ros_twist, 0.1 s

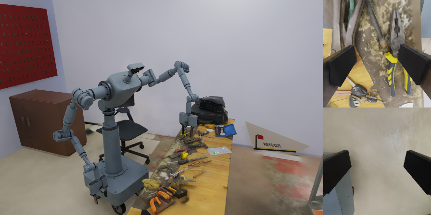R 311 -421 -415, 11 -2 -99, 2 -100 2, 88. L 724 198 48, 1 -2 -100, -100 0 -1, 73. Base. Camera 1523 -1202 867, -57 75 -34, 79 61 0

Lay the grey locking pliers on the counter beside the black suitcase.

right_twist: {linear: {x: 0.000, y: 0.000, z: 0.000}, angular: {x: 0.00, y: 0.00, z: 0.00}}
right_gripper: {position: 0.088}
left_twist: {linear: {x: 0.156, y: -0.099, z: 0.046}, angular: {x: 0.09, y: 0.02, z: -0.79}}
left_gripper: {position: 0.073}
cmd_vel: {linear: {x: 0.000, y: 0.000}, angular: {z: 0.00}}
